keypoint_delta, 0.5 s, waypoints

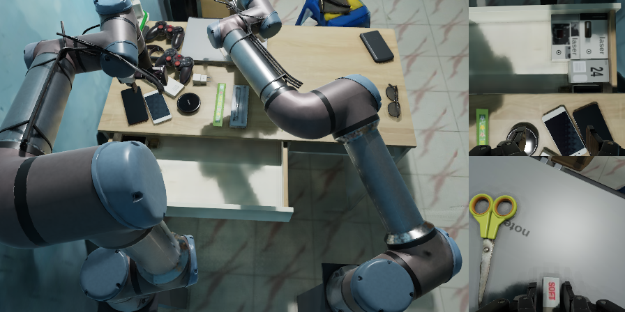R 17 955 966, -6 98 16, 93 0 36, 34. L -274 784 619, 0 100 1, -100 0 8, 72. Camera 997, -2 89 45, 100 2 0

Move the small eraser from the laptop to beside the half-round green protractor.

R500501500527501510475501490 L499500501496499499505500498
